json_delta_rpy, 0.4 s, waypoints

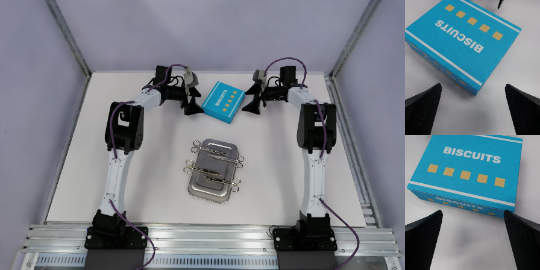R 553 -153 57, 22 92 -33, 97 -23 2, 83. L 537 41 65, 15 -93 -33, -99 -17 4, 83. Camera -180 18 965, 52 1 -85, 1 -100 -1

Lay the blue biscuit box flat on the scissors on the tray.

{"right": {"position": {"x": -2.8, "y": 4.3, "z": -23.7}, "rotation": {"roll": 1.5, "pitch": 0.7, "yaw": 1.1}, "grip": 1.00}, "left": {"position": {"x": -4.4, "y": -0.7, "z": -22.6}, "rotation": {"roll": -0.8, "pitch": -1.0, "yaw": -1.9}, "grip": 1.00}}
